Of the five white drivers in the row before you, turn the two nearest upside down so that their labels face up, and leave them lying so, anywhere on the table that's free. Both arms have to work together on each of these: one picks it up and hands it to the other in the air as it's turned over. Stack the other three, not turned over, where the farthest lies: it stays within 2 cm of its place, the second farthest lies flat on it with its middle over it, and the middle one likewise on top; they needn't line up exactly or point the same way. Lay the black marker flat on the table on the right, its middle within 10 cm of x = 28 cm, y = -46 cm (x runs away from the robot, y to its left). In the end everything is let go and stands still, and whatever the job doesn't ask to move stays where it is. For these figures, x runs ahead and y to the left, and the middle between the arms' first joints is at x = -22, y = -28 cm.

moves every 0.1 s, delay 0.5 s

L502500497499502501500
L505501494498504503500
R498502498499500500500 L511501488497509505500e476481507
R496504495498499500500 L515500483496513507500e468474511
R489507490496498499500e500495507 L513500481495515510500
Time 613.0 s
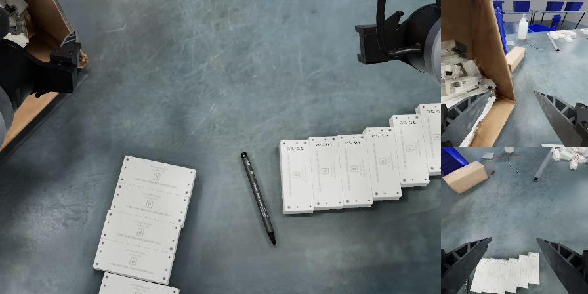C573 R546669337493583555599499515079e604622244 L446670337514560579599499484079e404651218

R485510486494498499500e498496510 L516501480495516510500
R485510486494498498500 L517500481495516510500e477473519
R484510486494498499500 L517501480495516510500e474467524
R480512484493497499500 L514500481495516510500
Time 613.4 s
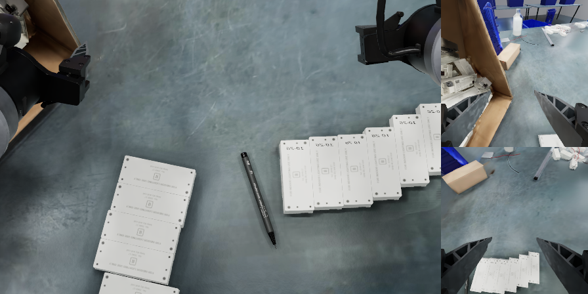C573 R545670336493584554599499515079e604622245 L450671332518565574596504473079e399646220

R481512484493498499500 L515500480495516510500
R481512484493498499500e495497515 L514500481495516510500e483458533
R482511485493497499500e496493516 L512500482495516510500e487457534
R485510487494497498500 L506501486496516510500
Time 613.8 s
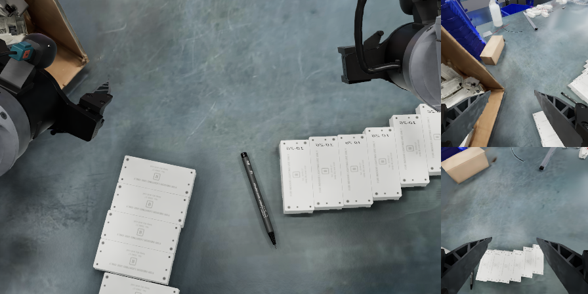C573 R540675330494588546599498517079e603622248 L458672323525573563586512451079e389636227

R483510486494498499500 L503502486496516510500
R481512484493498499500 L499505487496515510500
R482512484493498499500e492494517 L497505488496515510500
R482512484493498499500e493490519 L496505488495515510500
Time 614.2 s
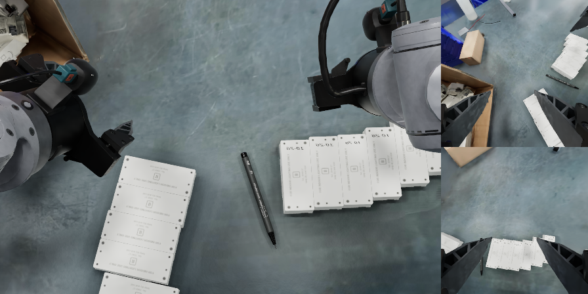C573 R533680323494593536598498520079e600624252 L465673314529582549571517431079e383621238

R485510487493497498500 L497504488495515510500
R484511488494498498490 L498504489496515510500
R483514487494498499490 L499505488496516510500
R483516486494498500486e490494516 L499505488495516510500
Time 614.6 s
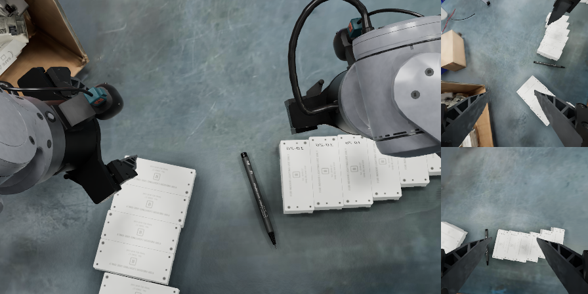C573 R527685316495596526597499523079e597624257 L466676307528589536551518416079e381607248

R484518487494498499491e490492518 L499506487495515509500
R487517491495498498487 L497510488495515509494
R485518491495498499491 L496515487495515509494
R486518490495498499487 L491523491496513508489e519482522
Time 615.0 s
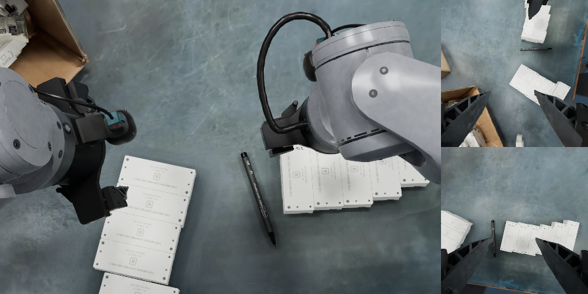C573 R522689312497598519597498525072e593623262 L466678301523594524531516406079e383597256

R487516489495498499490e488496514 L488530493496512507492e519484520
R489513491496499499495e491491514 L486527497497509507495
R493508497498499499495 L489524496497507505495
R493507497498499500495 L490522497497506504500
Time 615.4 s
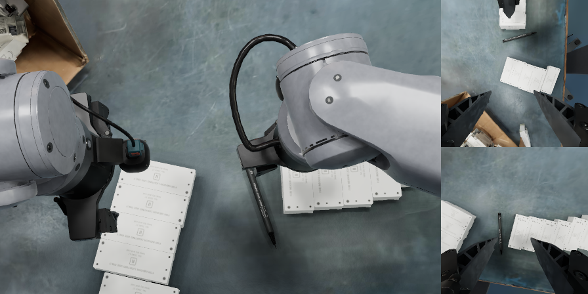C573 R516697306498599510596499528053e588622268 L465683295513599511505510401074e389590265

R494508495 L490521495497505503500
R495507494498499500500e494494508 L493517497498504503500e512496510
R496506495e495491509 L494514496498503502500e512495510
R498502500 L495509500500503502500
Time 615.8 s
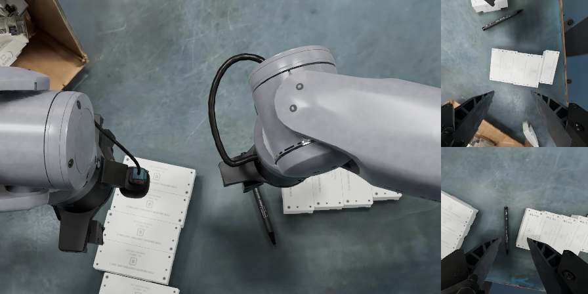C573 R512702303499600504596499529043e584622272 L461693293506600505490506401064e395586272

R497502500499500499500 L496507500
R497503499 L497506500499502501500
R498502499 L497507498
R498502498e498492506 L497506499499501501500
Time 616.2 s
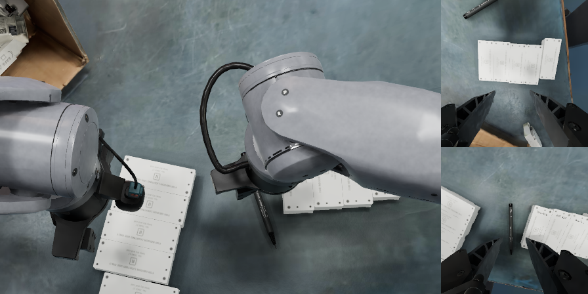C573 R510705301499600502595500530040e583622274 L458701291503600501484502401062e398586275

R498503498e497491506 L498506499500501501500e509496506
R499501500500499500500 L498506499500502501500e510495507
R499501500 L497503500
L499501501
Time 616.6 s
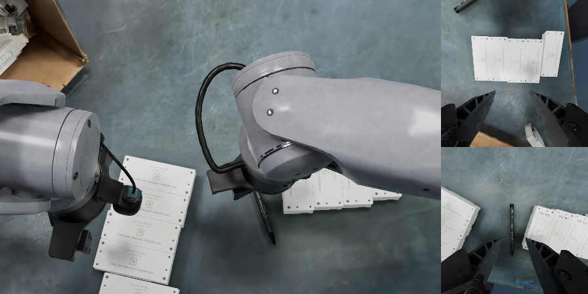C573 R509705301500600501596500530040e581621275 L457703291502600501482501402062e400586277

hold
hold
hold
R499504499499499500490
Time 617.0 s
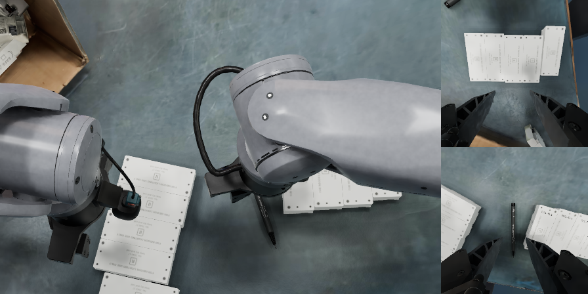C573 R508706300500600501595500530040e581619277 L456705291500600500480500402062e403585278

R498508499499499500490
R498514498500499499494
R497517497
R498517497
R499515498
R500511499
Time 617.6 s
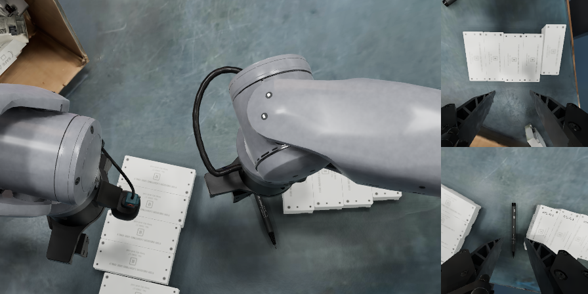C573 R508707300500600500595500531033e580619277 L456705291500600500480500402062e403585279

R500508498
R500504499500500500469
R500502499499500500469
R499500500499500500483
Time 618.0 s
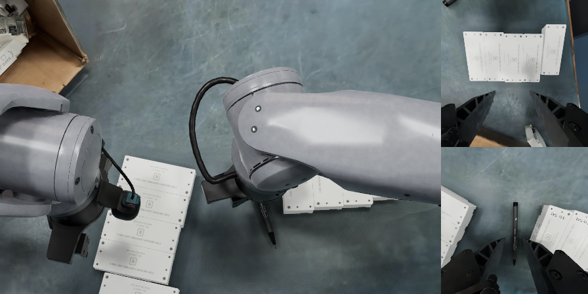C573 R507714300500600501595499531030e578622277 L456705291500600500480500402062e403585279

R499500500500500500492
R499500500500500501492
R500500499500500501492
R501496499
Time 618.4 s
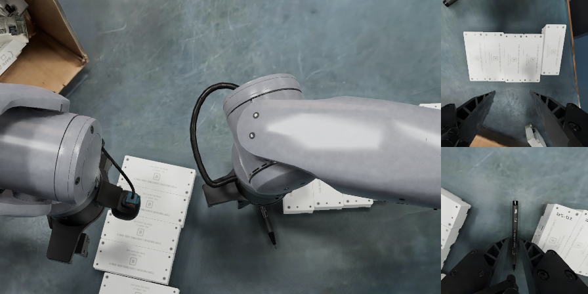C573 R508716300500600500595499532012e577623277 L456705291500600500480500402062e403585279

R501492499
R501483501
R501476502
R500472504
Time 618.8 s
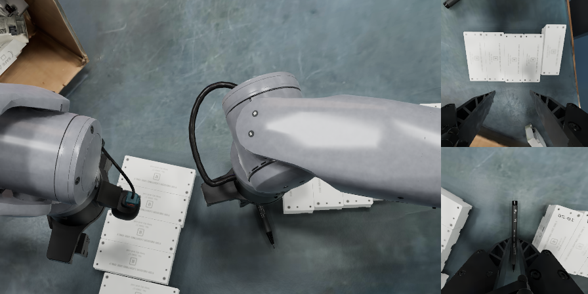C573 R507716300500600500595500532008e577623277 L456705291500600500480500402062e403585279

R501472503
R501479503
R501486503e501484506
R501493502e500488505
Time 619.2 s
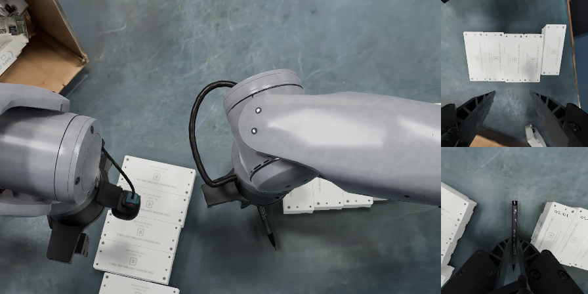C573 R507710299500600499595500532008e579621277 L456705291500600500480500402062e403585279

R502496503
hold
hold
hold
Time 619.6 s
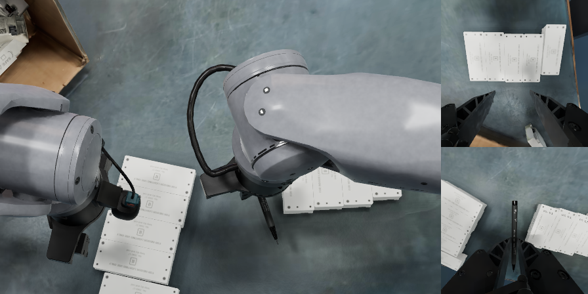C573 R507702299499600499595501532008e580617278 L456705291500600500480500402062e403585279

R503500503500498499492
R506499507500495499492
R513499514500489500492
R518499520500485500492
R523499523501484499492 L499504500500500503500
R522498524501483500492 L499507500501500505500e515500510
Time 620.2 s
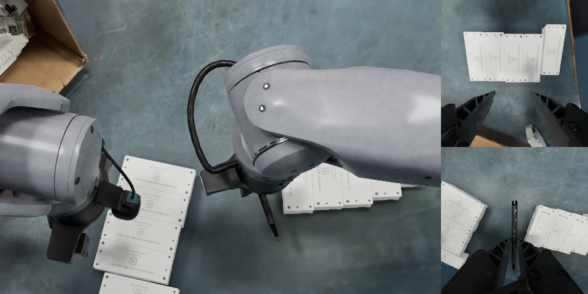C573 R508701300500600500594500533008e581614279 L456705291500600500480500402062e403585279

R522498524500483500492e505484501 L499513498501500506500e521504514
R522497525500483500492e497460512 L497516497501501508500
R524496526501482499492 L499518496500501506500
R526494529502481498492 L502517495
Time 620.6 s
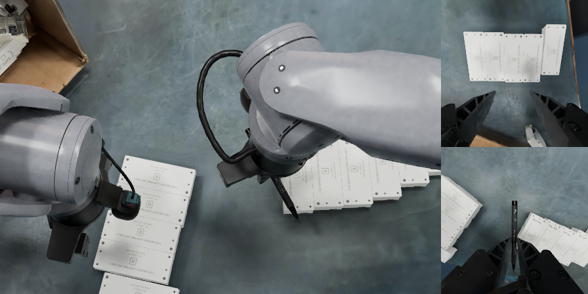C573 R512701305500600500587500550008e582612279 L456705291499600501480501402062e404585279

R524495527501481498492e490469509 L505512496499500500500
R523496525500481499492e487471509 L509508495499500499500e511503506
R522496527501482499492 L514505494499500498500e513500506
R523497527501482498492 L515502495499500498500
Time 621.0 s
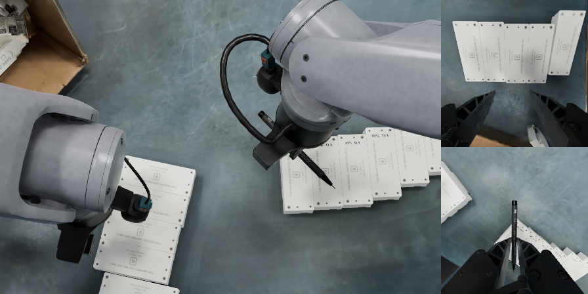C573 R521701315498600499568502573008e583602280 L455711292490599503479501402062e411587284

R521503525501481499492 L517501495499500497500
R521508525501481499492e481492509 L519501494498500497500
R522516523500482499492e480501510 L518501493498500497500e512500505
R521520523501482498492 L518501493499500497500e512499505
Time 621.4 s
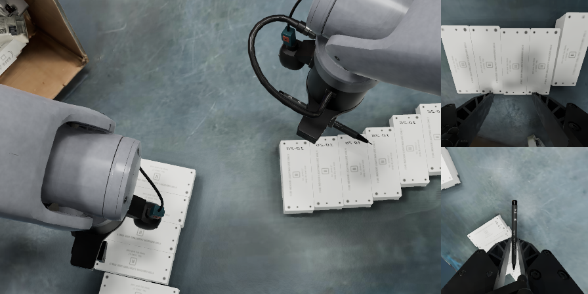C573 R530700325499600499545501589008e579591284 L459714290492600502479501402062e414590286

R514515513500489498492 L509500496
R509516508499492499492 L510500495499500499500
R509519512500490500492 L514501494498500498500
R509521507500493499492 L513501495
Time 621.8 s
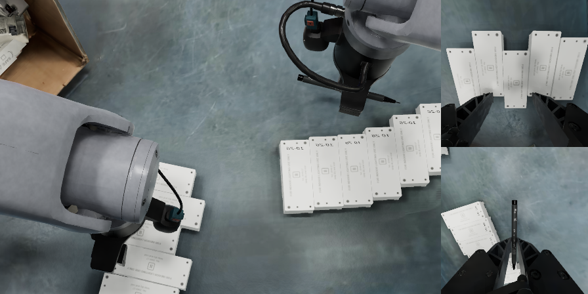C573 R538703335499600500519500598008e573588287 L467714289496600501480500402062e418591288

R504520502499497499492 L508501495e510496503
R500515499 L502496496e507490502
R500510499 L498490499
R499505499500500500522 L494481492500500499495
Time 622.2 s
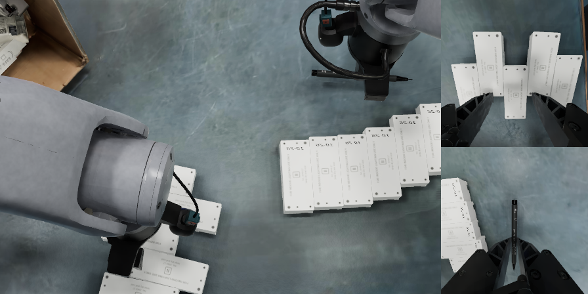C573 R543709341499600501503499600008e568592289 L471714288499600501479501402062e421591289

R499502499500500500522 L491474484500500499495
R499500499500500500517 L489474477e489476493
L490476473e492477494
L491484479
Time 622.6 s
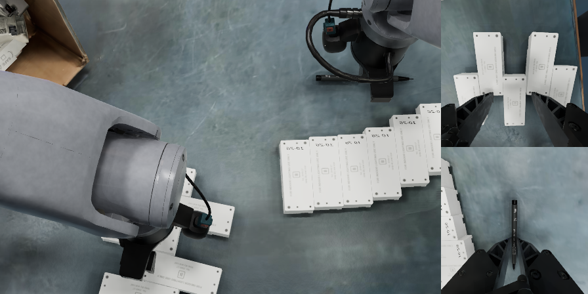C573 R544715342500600500500500600008e565597290 L474713287499600500479500402062e422589289

R500496501 L493489484
R500492501 L494491486
R501484501 L496495490e508487500
R501480500 L498498496e514486502
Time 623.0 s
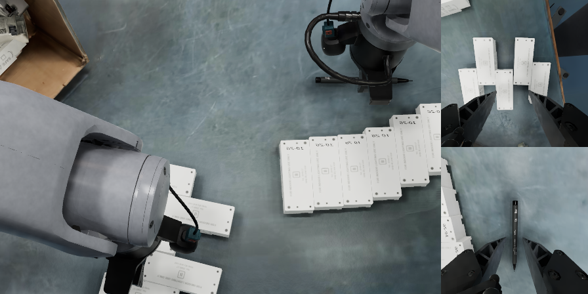C573 R544716341500600500500500600029e565597290 L471703279501600501479501402058e418582287

R501484501 L497499501
R501487500 L498500499
R501489499 L499501498
R501489500 L499501498e509494502
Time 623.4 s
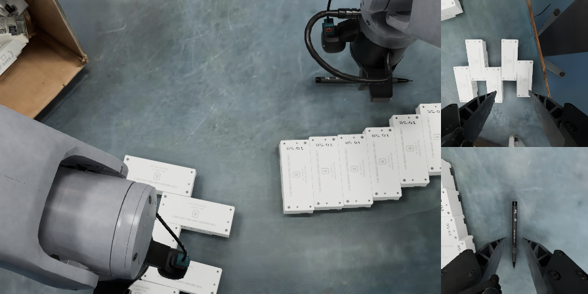C573 R544713341500600500500500600029e566595289 L469699274501600500479500402058e417578285

R502491500 L499500498e511492502
R502493500 L498500500
R501495500
R501495499 L499500498
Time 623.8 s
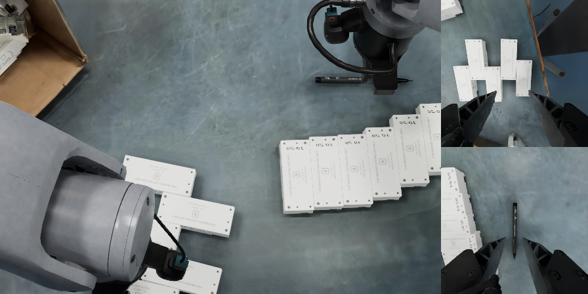C573 R544707342500600500500500600029e568591289 L469699275500600501479501402058e420575286

R501495499 L499500498
R502494500 L499500498e506496501
R501495500 Le507495501
R501498499 L498500499
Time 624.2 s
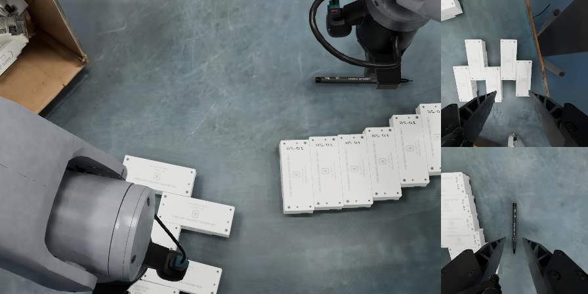C573 R544704342500600500500500600029e568588288 L469699275500600501479501402058e422573286

L498500499
L499501499
L499501498
L499500498
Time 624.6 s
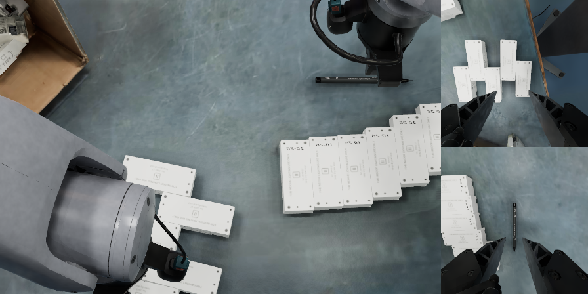C573 R544702342500600500500500600029e569587288 L469699274501600501479501402058e423572286

L499500498
L499501498
L499501498
L499500498
L499500498
L499501498
L499501498
L499500498
L498504496
L497508493
L494517487
L492523483498500501500
L492525484
L495525488
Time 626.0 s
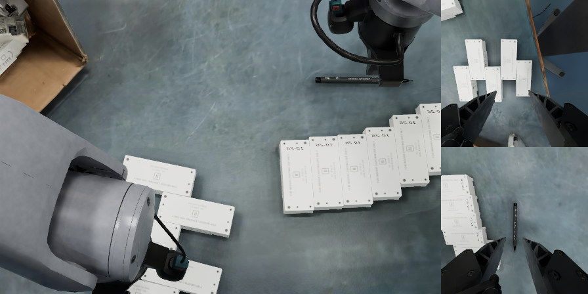C573 R544702341500600500500500600029e569587288 L469699275501600501479501402058e424573287

L497522492
L498519494
L498513497
L498508497
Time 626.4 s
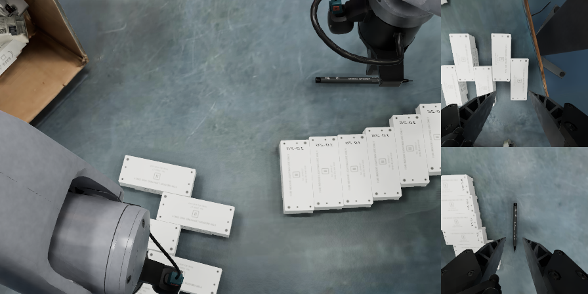C573 R544702341500600500500500600029e569587288 L467707270500600500479500402058e425579289

L499504497500500500467
L499502497500501500467
L499501497499501501480
L499501497499500501489
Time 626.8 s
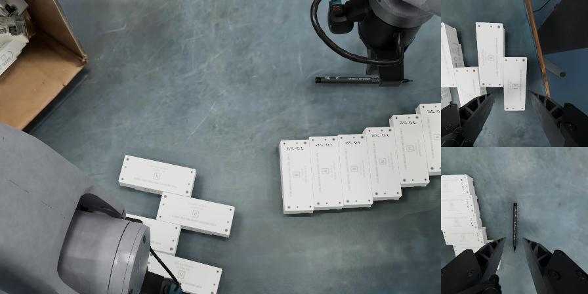C573 R544702341500600500500500600029e569587288 L466714269500600500479500402058e426585290

L499501497499500500489
L499501497499500500489
L499495497
L499490497
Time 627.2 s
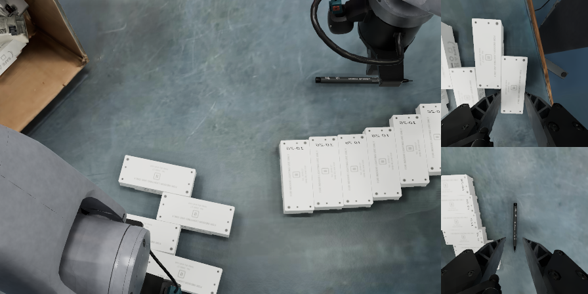C573 R544702341500600500500500600029e569587288 L466715269500600501478501402037e426586290

L499480499
L499473499
L500476500
L500483500
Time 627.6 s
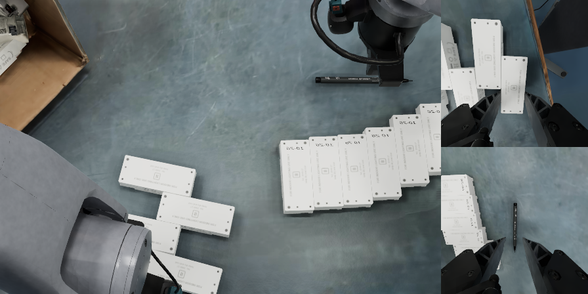C573 R544702341500600500500500600029e569587288 L466714269500600500478500403037e426585290

L499492499
L499497499
L498499498
L498500498
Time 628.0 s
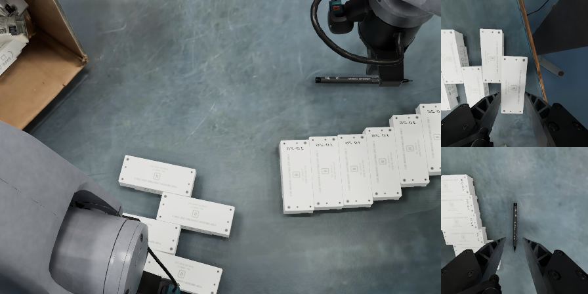C573 R544702341500600500500500600029e569587288 L466706269500600500478500403037e425579289

L499500498
hold
hold
hold
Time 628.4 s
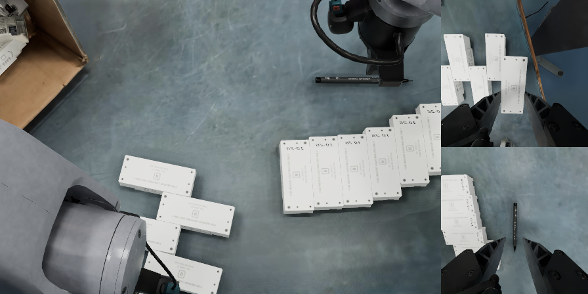C573 R544702341500600500500500600029e570586288 L466703269500600500478500402037e423576287

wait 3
R499496497500499503500 L503497499499499498490
R497493493500499505500 L506494500499499495490
R494485486500500511505 L514487504500498489490
R489479480499499516505 L519482504500497485490
R490474477499500518506 L521479505500496482490
R489473476500500519500 L522478505500496482490
R489473475500500520500 L521478505499495482490
R490473475499500519500 L522478505499496481490e468501479
R490473475499500519505 L521478506500496482490e469505479
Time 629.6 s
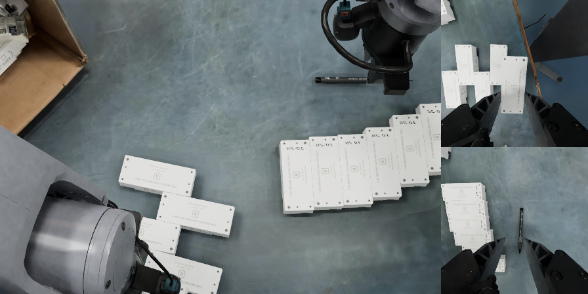C573 R542697335486599498498502600033e577583283 L472699269514599499480501402037e417574284

R489472476500500520505 L522477505499495482490
R489473475499500520506 L523477504499496481490
R489473475499500519500 L523478505499496481490
R490473475500499519500 L520479504499496482490
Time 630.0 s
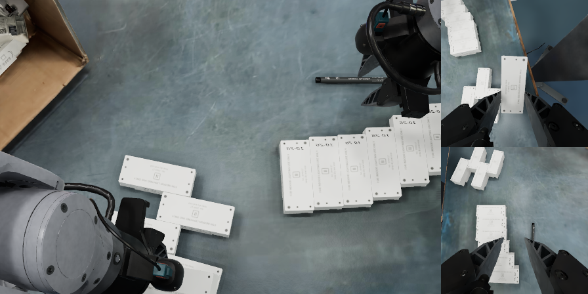C573 R537687324461592496496503600036e591581273 L482690270540591499486505401037e406571277

R489473475500499519500 L518479504499496482490
R490473475499500519505 L516479504499496481490
R489473475499500519505 L514479504499496481490e482519484
R490474475499500519505 L512480504498496482490e485520486
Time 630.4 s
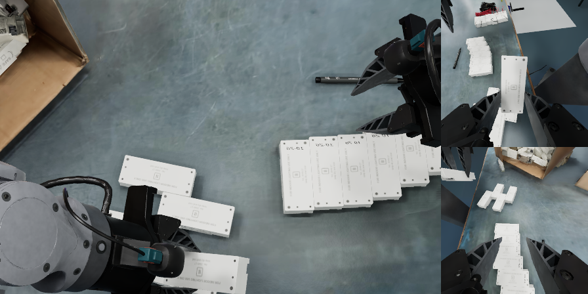C573 R532677313437578493494504600044e601582262 L492680272564577501493507400037e396574270

R490474474499499519500 L513479505498495482490
R490475474499499519505 L513479505499496482490
R490475474499500519500e508514477 L513480504499496482490
R490475473499500519500e506513479 L513480504499496482490
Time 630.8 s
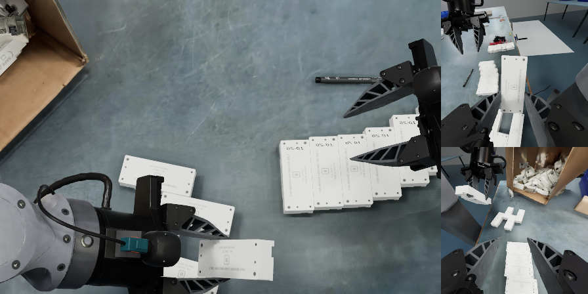C573 R528666302419558491491503600048e608585251 L499671273582557504500507400037e390580265

R490475473498499519500 L513480503499496482490
R491477474498499518500 L513481503499497482490
R491478475499499517500 L513482502498497483490
R493485481499499512500 L509488501498498488490e503519503
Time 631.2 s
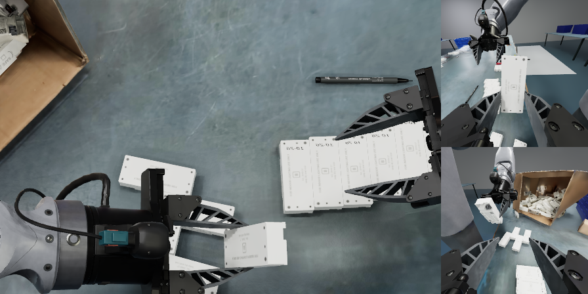C573 R523655291406533488488502599053e611589243 L505661275594533508507505400037e387587262

R495490487499500508500 L506492499499499492490e501515500
R498495494499500504500 L503496501500499496490
R500498498
hold
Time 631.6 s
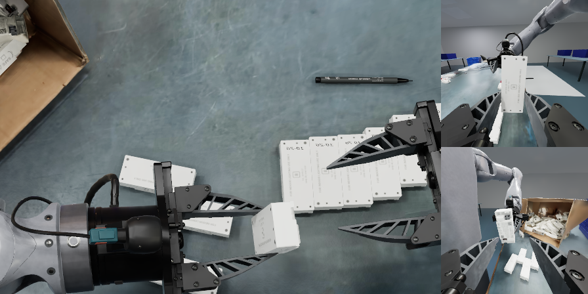C573 R520645281401507487487500599054e613593237 L510652277599507513513501401037e388594264

hold
hold
R498500501
R495500500
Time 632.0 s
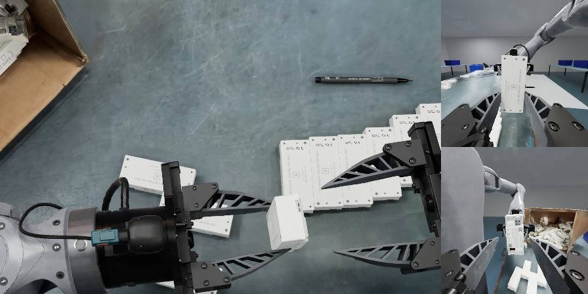C573 R518642278401500486486500599054e613593236 L512650277599501514514499401037e389598265

R489501499
R484500498
R482500496
R482500496
R486500497
R490500497 Le497503496
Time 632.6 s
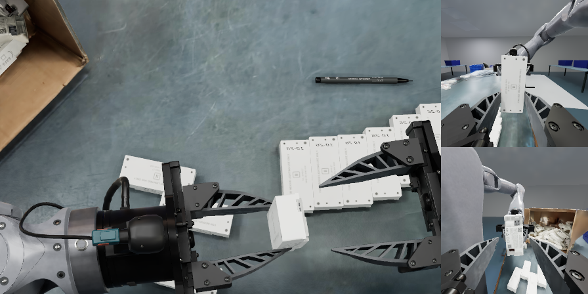C573 R517642278401501487487500599054e613593237 L512650277599500514514499401037e389598265

R495500499500500500471 Le497503496
R498499499500500501471
R499500500500500500483
R499500500500500500488
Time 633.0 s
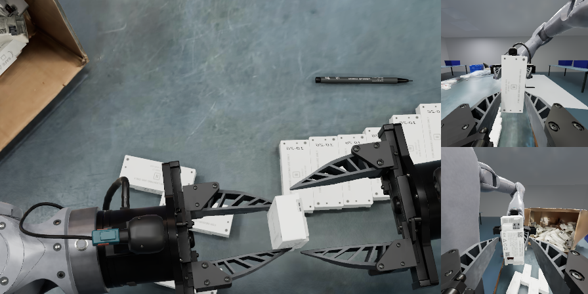C573 R510643277401500487487500599054e612593240 L512650277599500514514499401037e389598265

R499499500500500500488
R500499500500500500488
L499501499500500500528
L499501499500500500528
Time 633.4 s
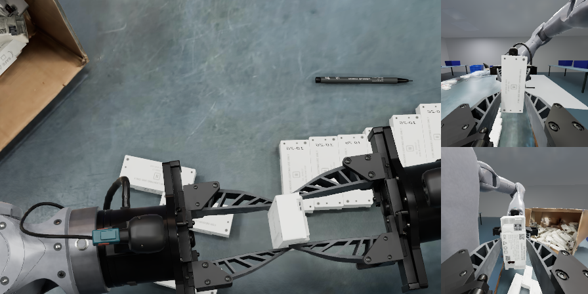C573 R509643277401500487487500599037e612593241 L512650277599500514514500401037e388599264

L500500500500500500519
hold
R504502504500500498490 L497503500500501503500
R509504507500501495490 L495506499500501506500
R510512519500503489490 L492512500501502511500
